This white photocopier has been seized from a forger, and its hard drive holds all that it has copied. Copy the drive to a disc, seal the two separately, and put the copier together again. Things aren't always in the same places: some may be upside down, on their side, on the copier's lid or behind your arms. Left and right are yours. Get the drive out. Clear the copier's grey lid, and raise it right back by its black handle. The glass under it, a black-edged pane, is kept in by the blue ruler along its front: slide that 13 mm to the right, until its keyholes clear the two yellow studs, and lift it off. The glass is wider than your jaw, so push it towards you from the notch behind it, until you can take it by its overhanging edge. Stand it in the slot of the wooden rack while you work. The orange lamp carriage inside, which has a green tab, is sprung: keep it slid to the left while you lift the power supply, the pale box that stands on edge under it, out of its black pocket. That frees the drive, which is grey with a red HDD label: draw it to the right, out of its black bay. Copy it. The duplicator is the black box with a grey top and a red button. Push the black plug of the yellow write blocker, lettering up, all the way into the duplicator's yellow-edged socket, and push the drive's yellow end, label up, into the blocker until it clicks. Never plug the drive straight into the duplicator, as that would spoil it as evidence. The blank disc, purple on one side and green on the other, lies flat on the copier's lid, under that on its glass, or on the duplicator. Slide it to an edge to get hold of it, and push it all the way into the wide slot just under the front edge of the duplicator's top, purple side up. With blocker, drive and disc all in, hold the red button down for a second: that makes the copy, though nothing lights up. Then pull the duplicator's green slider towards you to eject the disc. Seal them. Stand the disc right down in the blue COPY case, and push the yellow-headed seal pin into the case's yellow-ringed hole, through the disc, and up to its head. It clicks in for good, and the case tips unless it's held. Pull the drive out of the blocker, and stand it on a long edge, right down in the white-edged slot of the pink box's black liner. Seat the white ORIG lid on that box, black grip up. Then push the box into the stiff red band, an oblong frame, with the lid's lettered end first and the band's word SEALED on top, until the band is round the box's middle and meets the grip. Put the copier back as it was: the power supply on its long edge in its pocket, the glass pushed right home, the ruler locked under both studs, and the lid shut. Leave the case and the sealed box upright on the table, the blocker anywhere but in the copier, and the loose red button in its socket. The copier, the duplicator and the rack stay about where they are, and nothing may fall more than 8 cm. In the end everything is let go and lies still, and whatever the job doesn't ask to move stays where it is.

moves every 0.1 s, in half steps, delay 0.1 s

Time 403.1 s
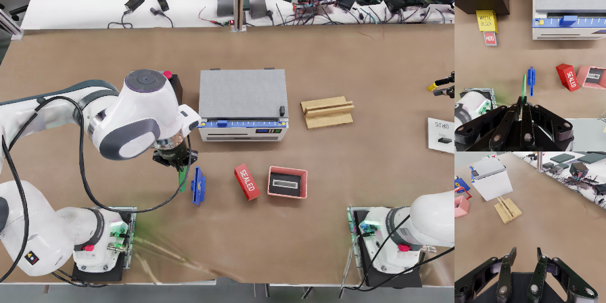C571 R696697383443579522547509588049e659579299 L461677300497598480600503498004e373566247

R574538510506530515500 L538482474484506494497
R577542514509534516500 L538482474484506494497
R565538511506528513500 L531484477487504498497
R570548511506530513500 L521488486491504498497
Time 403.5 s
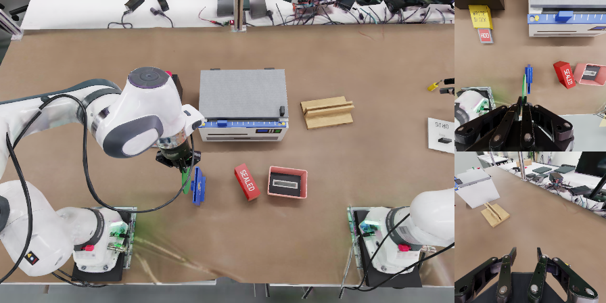C571 R706700387443573538561506579049e664583303 L464676298499597477600500496004e374565249

R571554517508532512500 L510494493
R560552514507526510500 L503498497
R565564515509530510500
R568570518511534509500 L496500499
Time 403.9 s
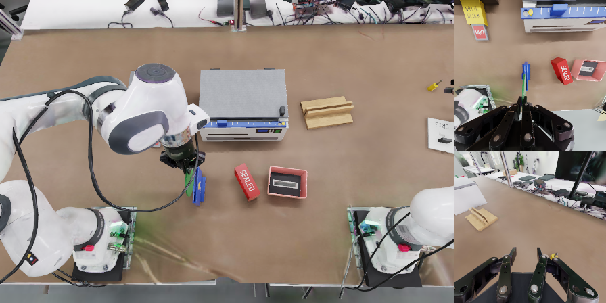C571 R716704390447567552572504569049e669587306 L467675297499596473600500495004e376565251

R558564513507530509500 L496498499
R555570509506528507500 L496498499
R549570511506528507500 L496498499
R545568512507526504500 L496498499
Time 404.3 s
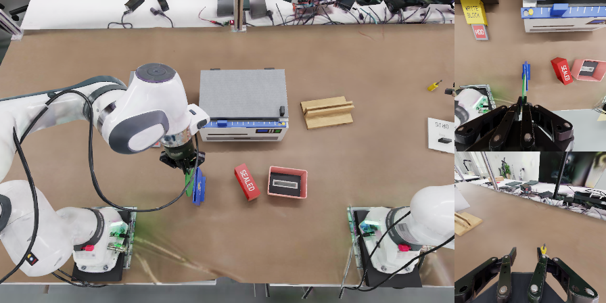C571 R724711393455562565582501557049e673592308 L467675297499596473600500495004e376565251

R538564508505522505500 L496498499
R532558503504518505500 L496498499
R528550503504516505500 L496498499
R525544501502514506500 L496498499
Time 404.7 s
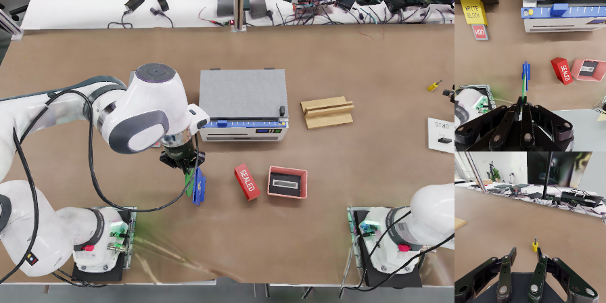C571 R729717395462558573588499547049e676596311 L467675297499596473600500495004e376565251

R518538499501510504500 L496498499
R516534498499508504500 L496500499
R516534498499508504500 L495502497
R516534499501508504500 L495502497
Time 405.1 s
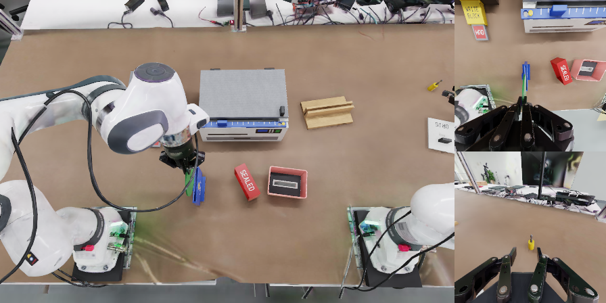C571 R732720396466556576591498542049e678598312 L467675297499596473600500495004e376565251

R516538499501510504500 L496502499
R513536496499508504500
R509532493497504505500
R506526492
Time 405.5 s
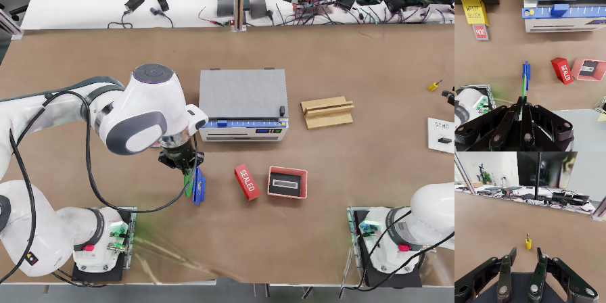C571 R733722397469554578592498539049e678599312 L466675297499596474600500495004e375565250

R505522495
R504520493
R502520493
R502520493
